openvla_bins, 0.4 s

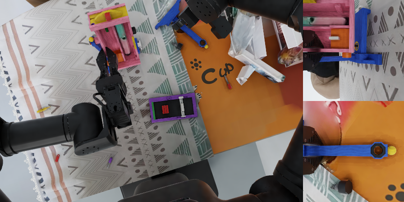R 106 -314 791, -20 -17 96, -65 76 0, 20. L -152 -162 666, -23 -85 47, -97 26 0, 7. Camera 808, 1 1 -100

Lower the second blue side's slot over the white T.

128 128 113 128 128 128 0 128 128 128 128 128 128 0
